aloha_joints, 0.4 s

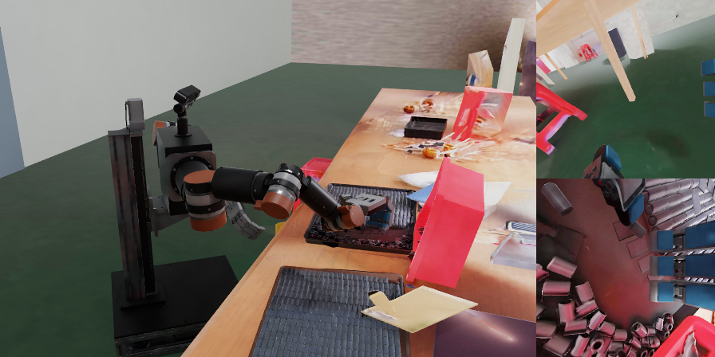R joints 6 44 121 62 -91 -51 21, 671 -445 23, 10 2 -99, -99 9 -10, 20, tips -99 -68 134, -91 -100 128, -66 -116 125, -41 -132 121. L joints -80 -76 -125 87 -69 -109 -3, 458 434 -301, 88 28 -38, 27 -96 -7, 144, tips -104 36 147, -157 204 127, -126 221 126, -95 234 127. Torso joints 280. Base. Head -33 30. Camera -205 -1997 854, 28 90 -34, 95 -30 0
[-1.390, -1.331, -2.176, 1.518, -1.205, -1.895, -0.052, 0.99, -0.104, 0.036, 0.147, -0.157, 0.204, 0.127, -0.126, 0.221, 0.126, -0.095, 0.234, 0.127, 0.096, 0.771, 2.104, 1.080, -1.595, -0.893, 0.375, 0.14, -0.099, -0.068, 0.134, -0.091, -0.100, 0.128, -0.066, -0.116, 0.125, -0.041, -0.132, 0.121, 0.280, 0.000, 0.000, 0.000, -0.575, 0.521]

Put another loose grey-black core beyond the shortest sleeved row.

[-1.390, -1.331, -2.176, 1.518, -1.205, -1.895, -0.052, 0.99, -0.104, 0.036, 0.147, -0.157, 0.205, 0.127, -0.127, 0.221, 0.126, -0.095, 0.234, 0.127, 0.130, 0.769, 2.103, 1.088, -1.609, -0.868, 0.395, 0.16, -0.099, -0.068, 0.134, -0.091, -0.100, 0.128, -0.066, -0.116, 0.125, -0.041, -0.132, 0.121, 0.280, 0.000, 0.000, -0.001, -0.574, 0.521]
